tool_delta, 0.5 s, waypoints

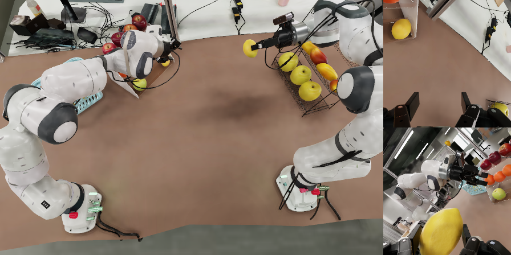R 242 740 693, -96 12 -24, -7 75 65, 62. L -97 867 786, 41 76 51, 68 -63 39, 68. Camera 1158, -2 92 40, 100 2 0

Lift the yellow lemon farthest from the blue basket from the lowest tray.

R457473319476433471460 L599393633524517559500
